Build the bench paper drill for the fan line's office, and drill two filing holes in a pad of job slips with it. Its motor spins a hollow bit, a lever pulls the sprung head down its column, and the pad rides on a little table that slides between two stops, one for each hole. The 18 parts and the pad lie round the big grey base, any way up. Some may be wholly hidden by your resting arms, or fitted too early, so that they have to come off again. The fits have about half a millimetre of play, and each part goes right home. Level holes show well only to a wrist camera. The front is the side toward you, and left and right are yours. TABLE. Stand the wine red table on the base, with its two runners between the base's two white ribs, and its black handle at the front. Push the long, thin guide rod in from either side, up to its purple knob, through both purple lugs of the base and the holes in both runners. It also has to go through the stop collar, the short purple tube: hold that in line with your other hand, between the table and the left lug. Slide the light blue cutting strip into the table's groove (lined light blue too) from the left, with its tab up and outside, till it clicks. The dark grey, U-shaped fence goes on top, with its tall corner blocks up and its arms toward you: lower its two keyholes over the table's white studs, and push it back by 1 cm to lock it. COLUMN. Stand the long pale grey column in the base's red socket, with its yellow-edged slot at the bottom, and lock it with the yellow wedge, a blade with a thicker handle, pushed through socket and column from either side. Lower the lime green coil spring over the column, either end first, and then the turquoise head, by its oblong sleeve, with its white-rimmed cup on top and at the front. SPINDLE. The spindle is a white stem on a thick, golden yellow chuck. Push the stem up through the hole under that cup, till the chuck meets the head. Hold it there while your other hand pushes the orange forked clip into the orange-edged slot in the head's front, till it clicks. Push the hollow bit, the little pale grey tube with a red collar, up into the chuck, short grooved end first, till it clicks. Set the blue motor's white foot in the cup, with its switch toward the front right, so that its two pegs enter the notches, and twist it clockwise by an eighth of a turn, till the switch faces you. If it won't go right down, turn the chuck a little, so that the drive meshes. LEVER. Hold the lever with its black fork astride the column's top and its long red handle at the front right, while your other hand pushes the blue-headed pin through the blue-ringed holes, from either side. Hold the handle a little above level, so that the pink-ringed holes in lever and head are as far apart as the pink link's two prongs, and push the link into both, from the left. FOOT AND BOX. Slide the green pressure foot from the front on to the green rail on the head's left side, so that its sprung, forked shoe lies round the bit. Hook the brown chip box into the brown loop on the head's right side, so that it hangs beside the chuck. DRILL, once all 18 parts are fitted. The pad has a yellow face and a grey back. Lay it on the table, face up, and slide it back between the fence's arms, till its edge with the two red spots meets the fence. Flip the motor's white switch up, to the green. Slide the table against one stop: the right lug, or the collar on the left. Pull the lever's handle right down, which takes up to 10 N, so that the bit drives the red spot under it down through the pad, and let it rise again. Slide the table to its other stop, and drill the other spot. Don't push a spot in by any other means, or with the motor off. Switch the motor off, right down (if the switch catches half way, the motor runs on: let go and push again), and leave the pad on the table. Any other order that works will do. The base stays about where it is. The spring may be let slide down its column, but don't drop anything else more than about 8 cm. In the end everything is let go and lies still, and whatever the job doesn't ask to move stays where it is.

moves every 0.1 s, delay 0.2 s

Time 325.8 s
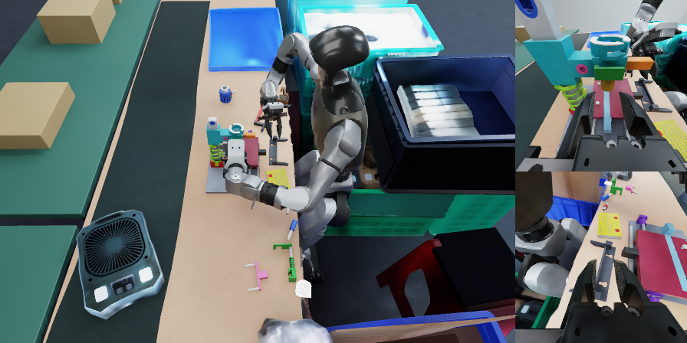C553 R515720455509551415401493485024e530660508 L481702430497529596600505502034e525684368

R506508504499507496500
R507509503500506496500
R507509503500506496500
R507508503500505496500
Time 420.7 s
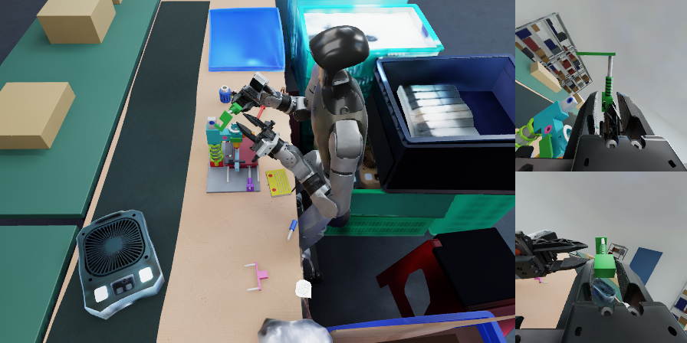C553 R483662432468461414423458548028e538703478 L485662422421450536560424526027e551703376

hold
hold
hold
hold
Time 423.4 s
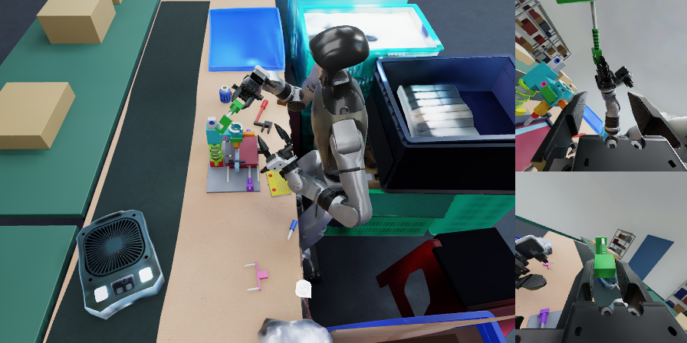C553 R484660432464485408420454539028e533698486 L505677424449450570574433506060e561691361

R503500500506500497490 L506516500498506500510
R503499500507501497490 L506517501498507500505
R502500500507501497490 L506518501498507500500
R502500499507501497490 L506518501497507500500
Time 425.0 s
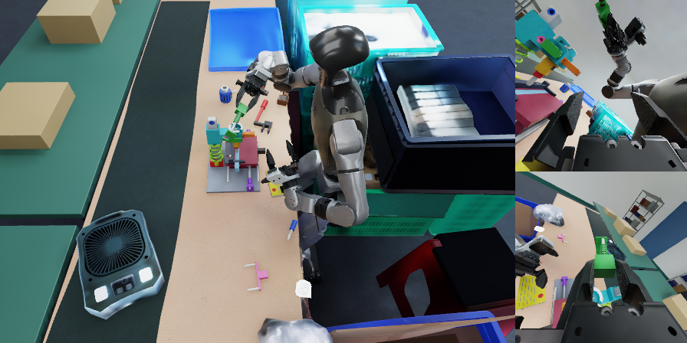C553 R487664430463530412414454521028e520680494 L512693425469454583576436492069e560693363

R503517501521504489490 L498502499
R503518502521504489490e485464496 L498501499
R502518502521504489490e487463494
R502519502520504488490
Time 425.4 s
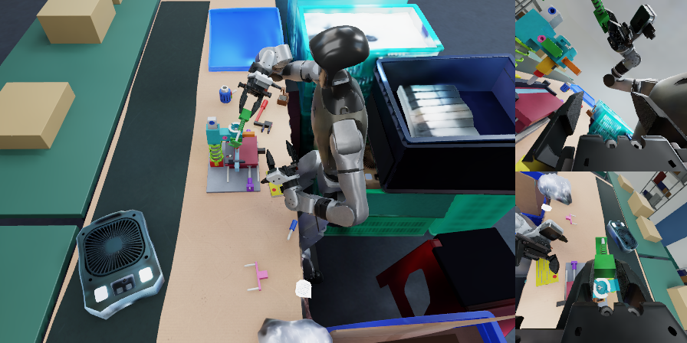C553 R490669429465555424410457510028e513668493 L512694425469454583576435493069e560693363

R502518501519504489490
R501518502519504490490
R503518502519504489490
R502518501520504489490
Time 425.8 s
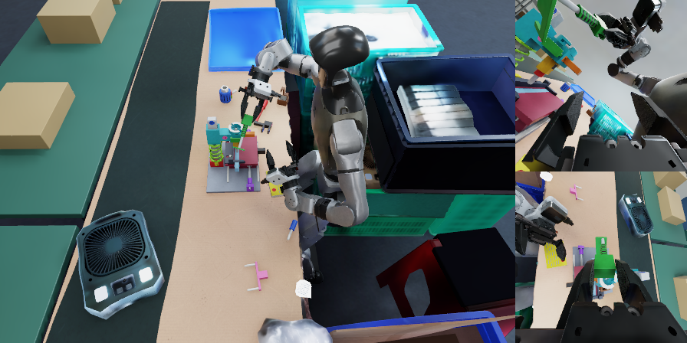C553 R491675429470576442406465502028e509655489 L512694425469454583576435493069e560693363

R502518501520504489490
R501518500520504489490
R501517500519505490490
R500511500512504493490
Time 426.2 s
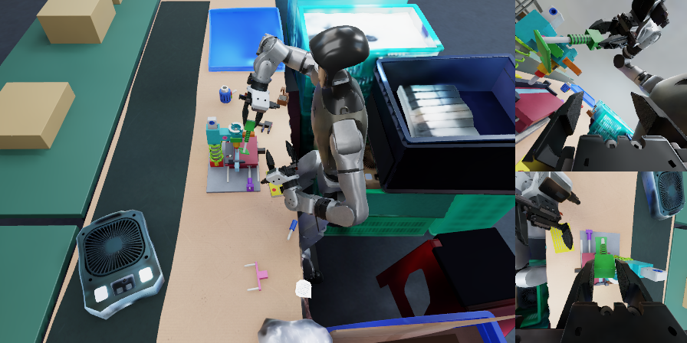C553 R492682430478591465403475497028e508645482 L512694425469454583576435493069e560693363

R499509500510504494490
R498508499510503495490
R496507497511503496490e503483478
R494506498510504497490e504483480
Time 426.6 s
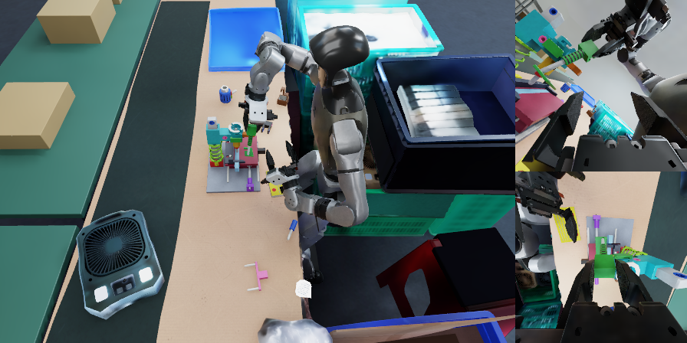C553 R495687430487598483401486495028e507639474 L512694425469454583576435493069e560693363

R497507498509503496490
R499508498508503495490
R496505497506503497490
R493501497505503500490
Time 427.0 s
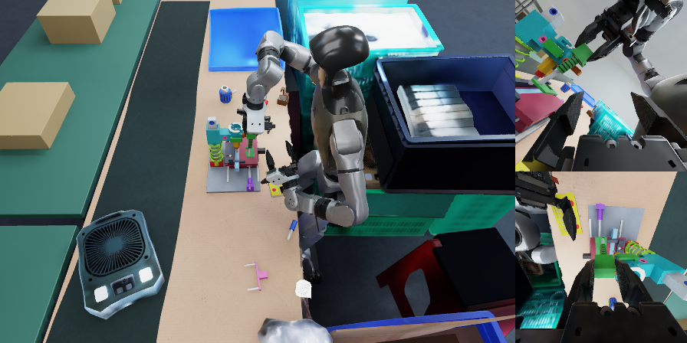C553 R495691431492600498400492495028e508636467 L512694425469454583576435493069e560693363

R493500496503502500490e506489487
R493500496502501501490e507488489
R495502496501502499490
R497503496502502499490
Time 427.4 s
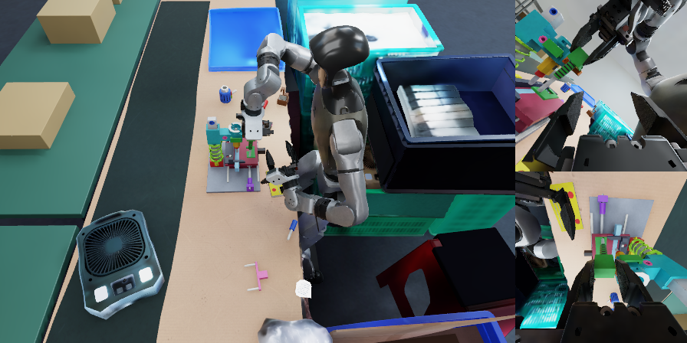C553 R493693431493600505400493495028e509634462 L512694425469454583576435493069e560693363

R496501496501502500490
R495500496501502500490
R494500496501502500490
R493500496502501501490e505495489
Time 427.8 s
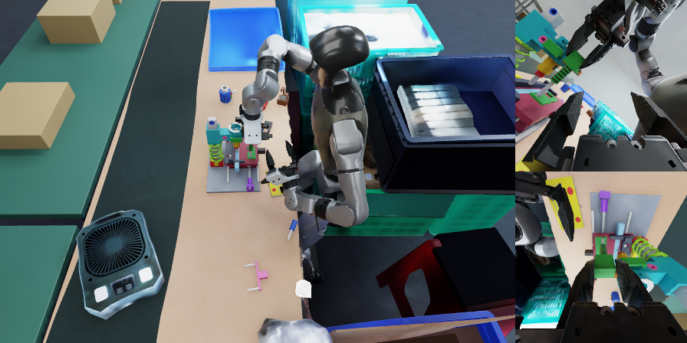C553 R494695431496600509400497496028e509633459 L512694425469454583576435493069e560693363

R492500496502501502490e505495489
R494500496501502500490
R495501496501502499490
R495499496
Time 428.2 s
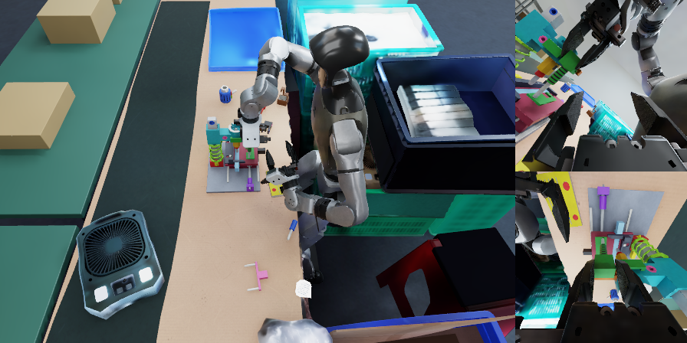C553 R492697431496599513400497495028e510633456 L512694425469454583576435493069e560693363

R494497496
R494496497499501503490
R494496497499501503490
R494496497499501503490
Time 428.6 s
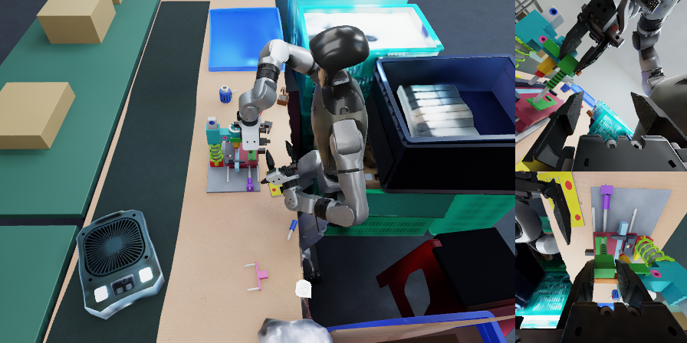C553 R493698431499599515400500496028e510634455 L512694425469454583576435493069e560693363

R494496497
R494496496
R495496497
R497497498
R499498499
R499498499
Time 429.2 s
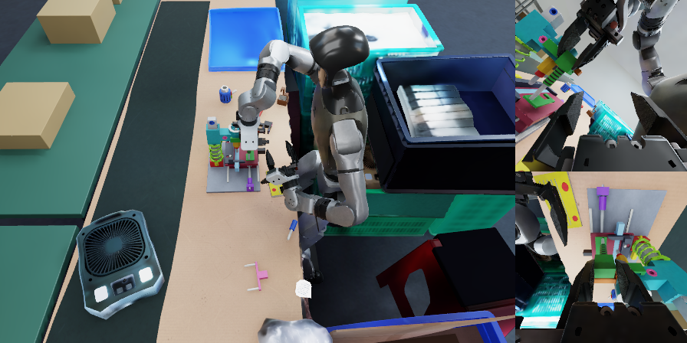C553 R492697430497599515400498496028e510634454 L512694425469454583576435493069e560693363

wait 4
R500501500
R500501499499501499490
hold
hold
hold
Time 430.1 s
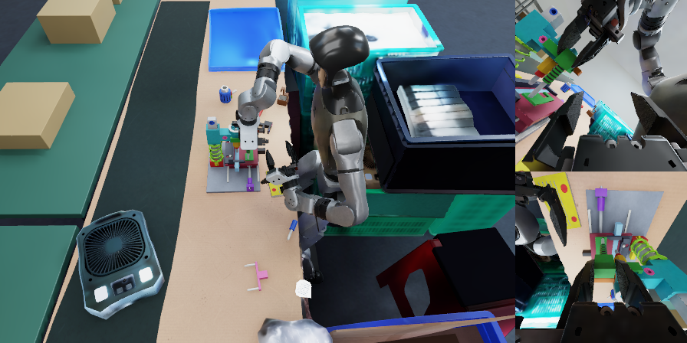C553 R491697429497599514400497497028e510634454 L512694425469454583576435493069e560693363

hold
R500501500
R499501500
R497500500
R495499499
R496499501
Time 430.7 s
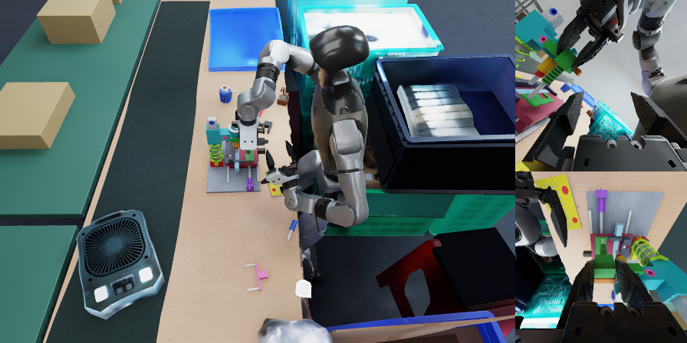C553 R491697429498599513400498498028e510634454 L512694425469454583576435493069e560693363

R497499501
R498499502
R497499503
R498500503
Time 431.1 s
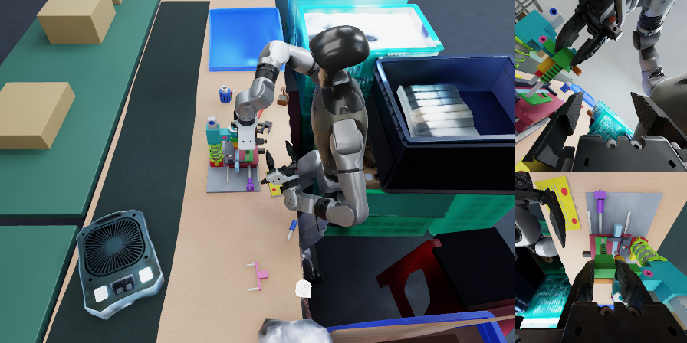C553 R490697429498599513400499498028e510634454 L512694425469454583576435493069e560693363

R498501502
R498502501
R499503500
R498502499
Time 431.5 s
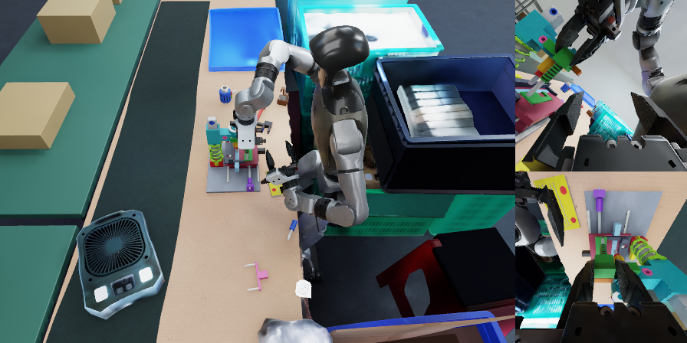C553 R490697430498599513400499498028e510634454 L512694425469454583576435493069e560693363

R499501499
R498499499
R499498500
R496499501
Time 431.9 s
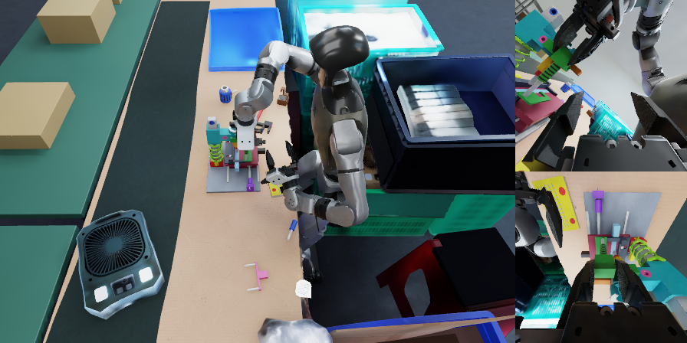C553 R490697429498599513400499498028e510634454 L512694425469454583576435493069e560693363

R494499501
R493499501
R493499501
R495500501
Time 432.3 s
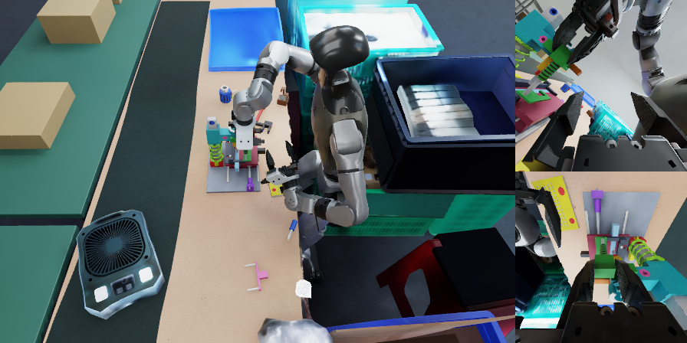C553 R489697429499599513400499498028e510634454 L512694425469454583576435493069e560693363

R496500501
R498500501
R498500501
hold
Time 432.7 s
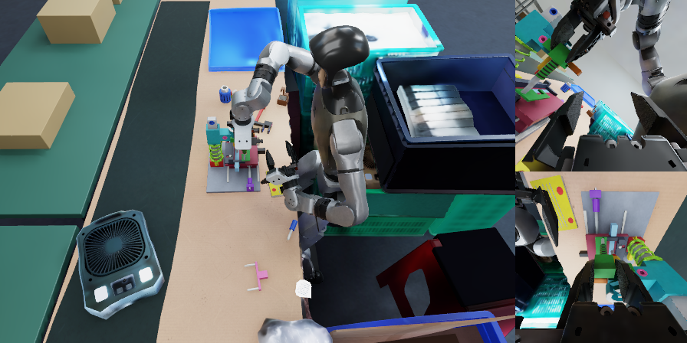C553 R488697429499599513400499498028e510635453 L512694425469454583576435493069e560693363

hold
hold
hold
hold
R495499500
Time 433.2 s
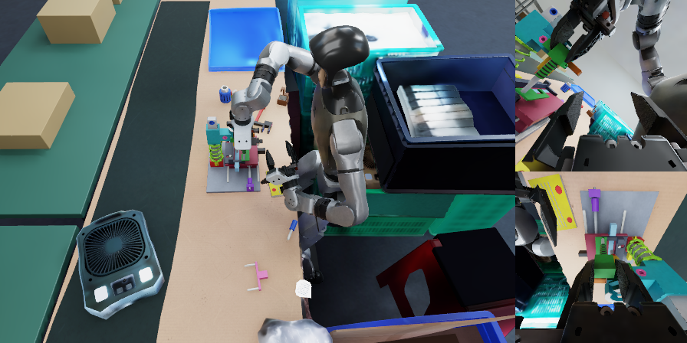C553 R488697430498599513400499497028e510635453 L512694425469454583576435493069e560693363

R491499500
R489499500
R492500500
R492500500
R493500500
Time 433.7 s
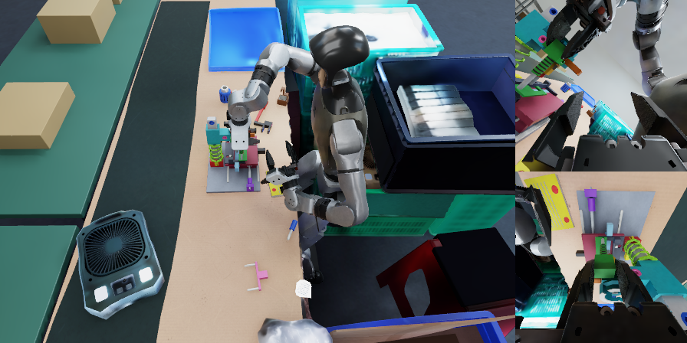C553 R485697429498599513400499497028e510635452 L512694425469454583576435493069e560693363

R492500501
R493500501
R493500501
R494500500
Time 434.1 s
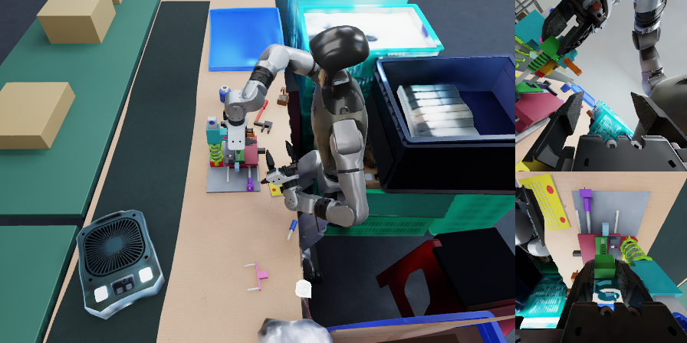C553 R482697429498599513400498497028e510636452 L512694425469454583576435493069e560693363

R496500501
R497500501
R498500501
R498500501
